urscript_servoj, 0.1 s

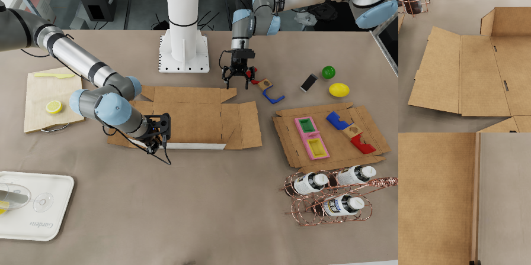R joints 43 -48 74 -67 130 -24, 549 -107 72, -6 26 -96, 100 -2 -7, 4. L joints 4 -94 -116 -103 -41 -92, 281 245 54, 71 -2 -70, -4 -100 0, 87. Camera 855 -9 799, -43 7 -90, 6 100 5
servoj([0.7443, -0.8312, 1.2921, -1.1662, 2.2616, -0.4266]) # right
rq_move(243) # right
servoj([0.0689, -1.6337, -2.0170, -1.8056, -0.7237, -1.6076]) # left
rq_move(1) # left

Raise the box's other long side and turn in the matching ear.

rq_move(255) # right
servoj([0.1066, -1.5583, -1.9877, -1.8768, -0.6973, -1.6509]) # left
